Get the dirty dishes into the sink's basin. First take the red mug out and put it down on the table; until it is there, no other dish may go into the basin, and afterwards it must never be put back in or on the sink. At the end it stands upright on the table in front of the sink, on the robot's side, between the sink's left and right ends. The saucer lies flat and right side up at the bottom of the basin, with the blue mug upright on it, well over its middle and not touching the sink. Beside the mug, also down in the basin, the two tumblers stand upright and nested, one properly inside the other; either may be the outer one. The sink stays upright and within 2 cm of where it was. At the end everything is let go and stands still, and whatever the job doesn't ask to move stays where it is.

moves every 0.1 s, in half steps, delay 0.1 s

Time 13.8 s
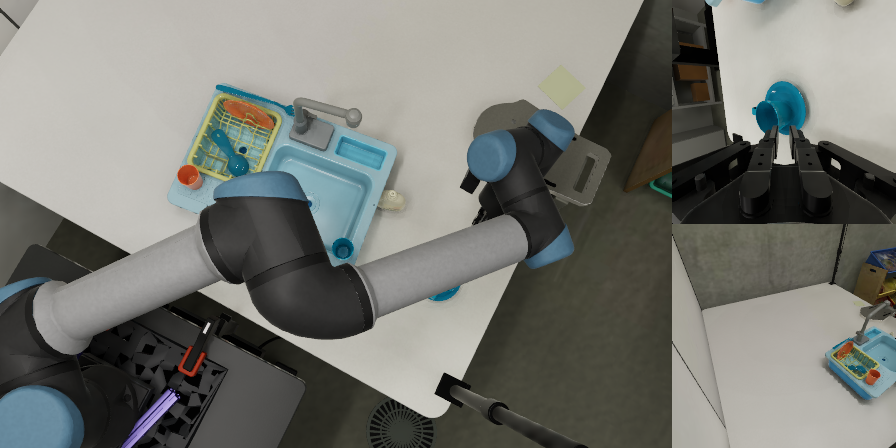C579 R560778290466574443538567564014

R499508503
hold
hold
hold
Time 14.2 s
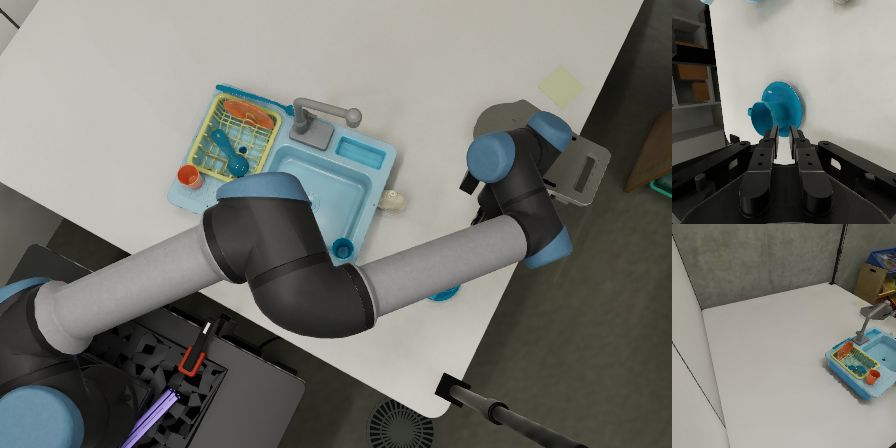C579 R560780290466574442537567564014

hold
R498510501
R495520499
R486544496
R478562494
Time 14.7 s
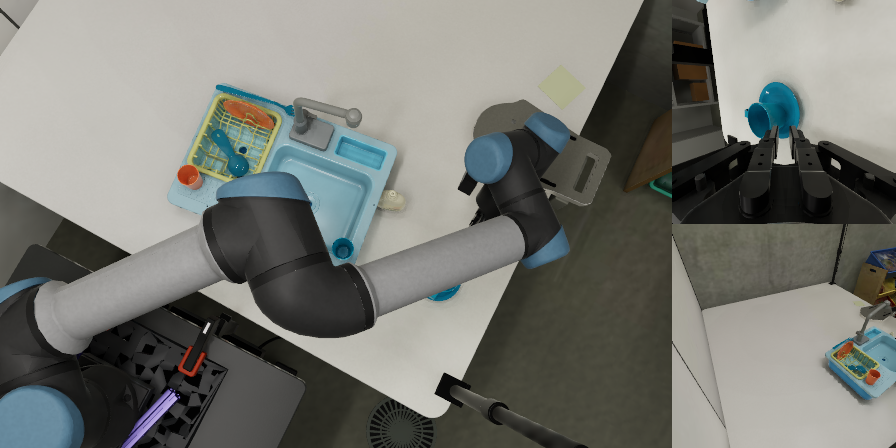C579 R559783290466574442537567564014

R481556495
R485540495
R491522493
R490516492
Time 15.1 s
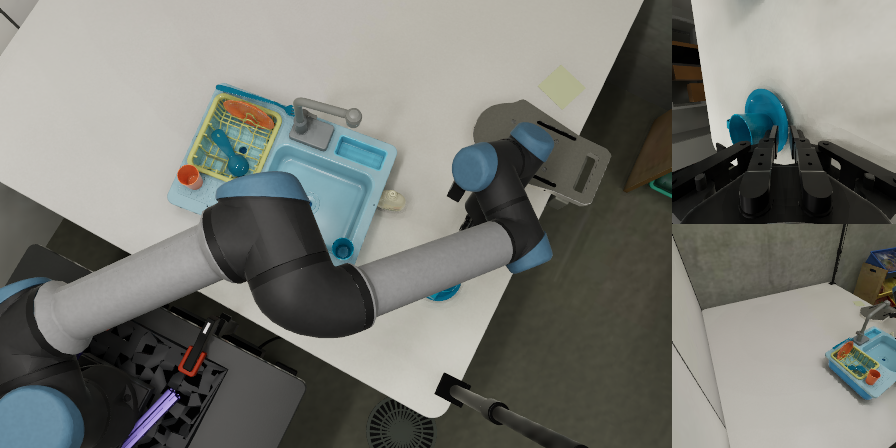C579 R557791289466574442537567564014

R494506490
R495502491
R496502489
R500500500
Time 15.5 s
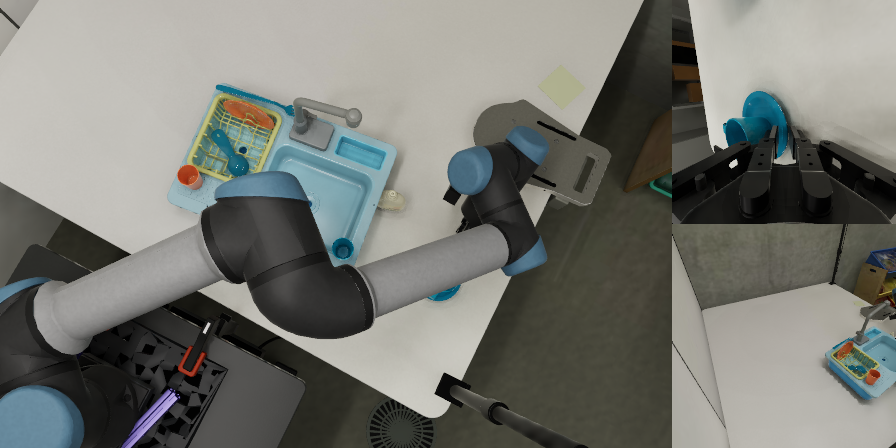C579 R555793288466574442537567564014

R500500500
R502502503
hold
hold
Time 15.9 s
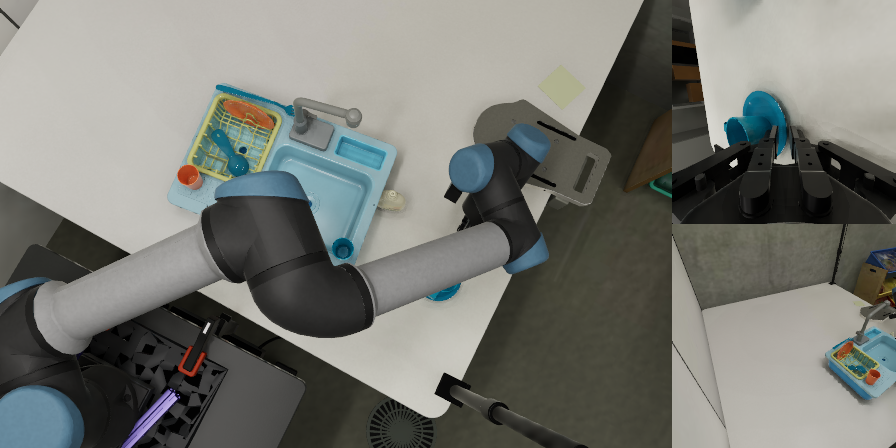C579 R556792289467574442537567564014

R499504498
hold
hold
hold
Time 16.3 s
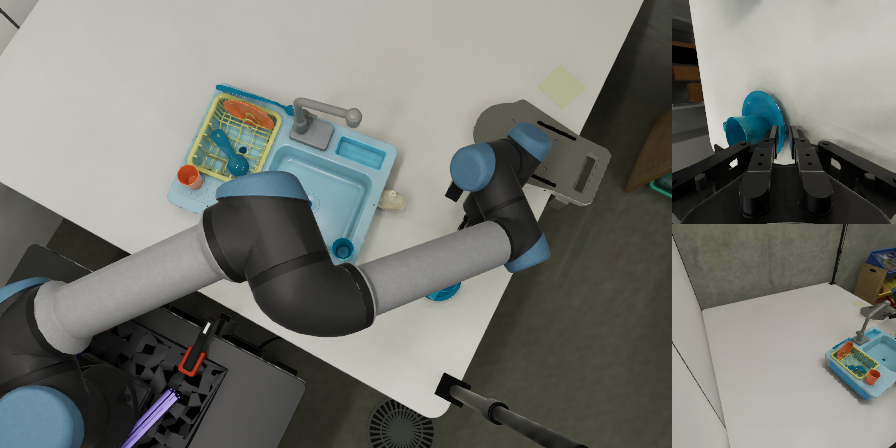C579 R556792289466574442537567564014

hold
R500500496
R499502491
R498502489
R498500489
R497498490
R498496492
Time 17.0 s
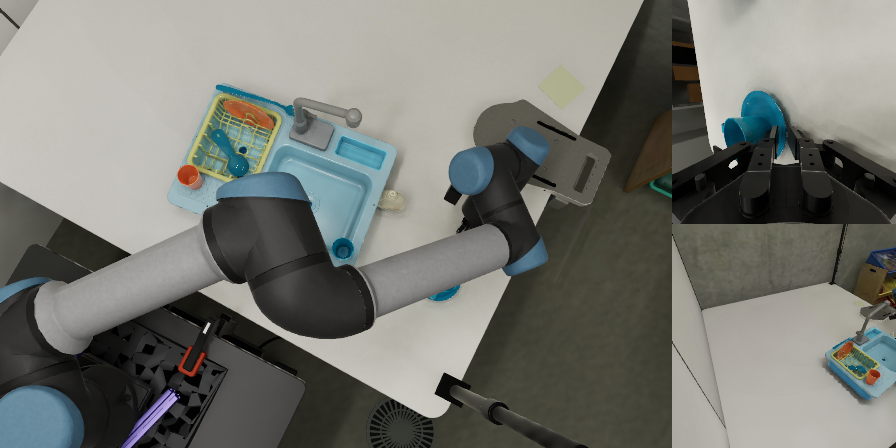C579 R556794288466574442537567564014

R499496494
R501494495
R502494496
R502492499
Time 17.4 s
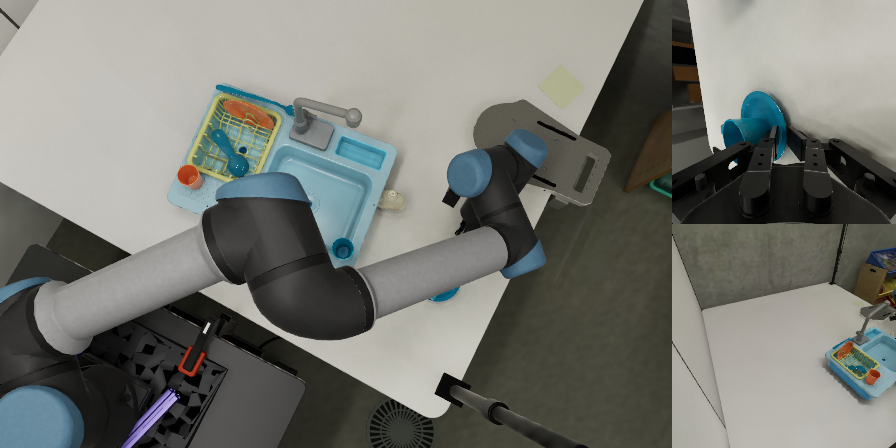C579 R555794287466574442537567564014

R502492499
R502494499
hold
hold
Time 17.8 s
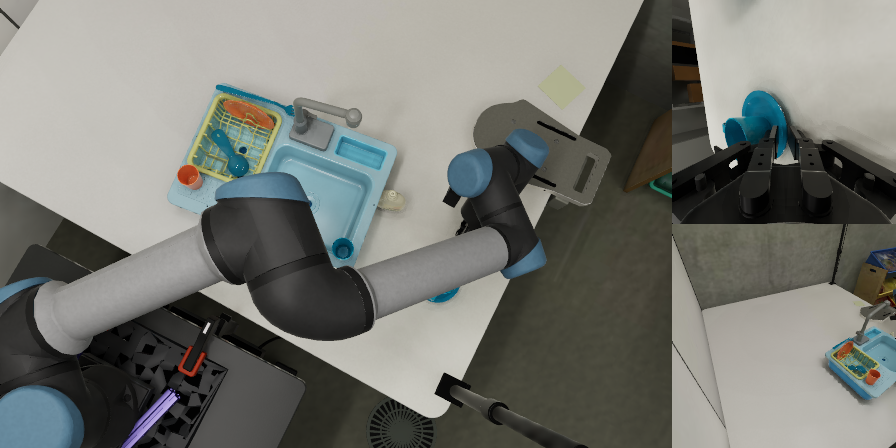C579 R555793287466574442537567564014

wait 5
R500500500500500500486
R500500500500500500486
R500500500500500500487
R500498500500500500494
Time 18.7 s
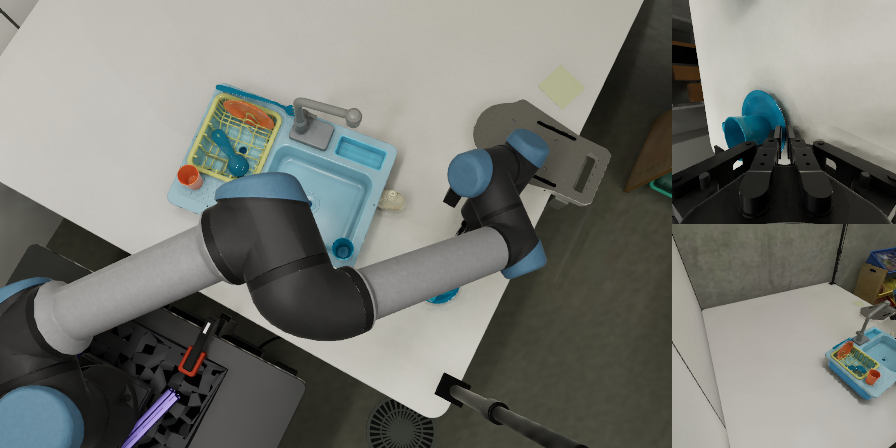C579 R555793287466574442537567564006

R500490500500500500494
R500484500500500500494
R500476500
R500472500
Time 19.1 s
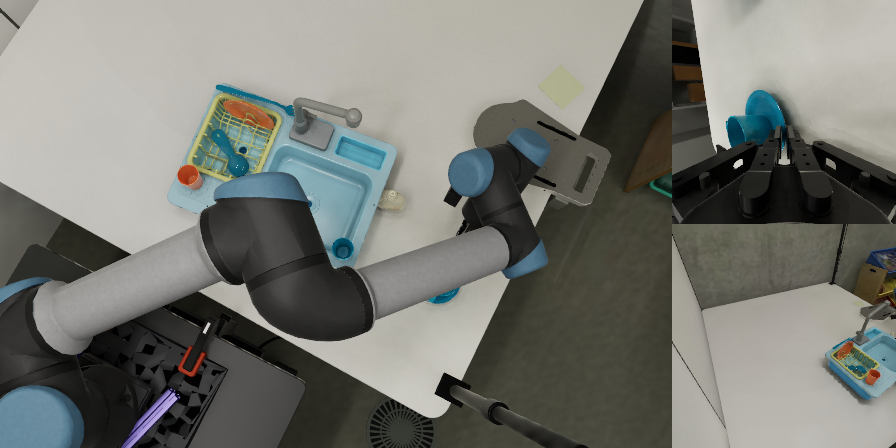C579 R555791287466574442537567564005

R498480501
R498492501
hold
hold
